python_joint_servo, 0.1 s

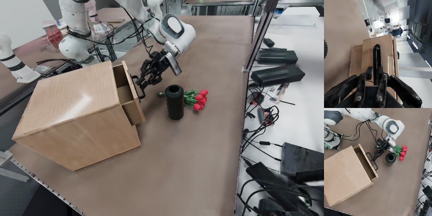R joints 12 27 0 -104 -50 78 60, 494 -135 253, -41 -85 -34, -26 -25 93, 15. Camera 844 -541 652, -36 56 -74, 90 41 -12
arm.servo_j([0.201, 0.471, -0.005, -1.808, -0.874, 1.358, 1.043])
arm.gripper.move(0.015)

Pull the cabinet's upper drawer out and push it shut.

arm.servo_j([0.167, 0.362, -0.025, -1.984, -0.904, 1.437, 1.069])
arm.gripper.move(0.000)
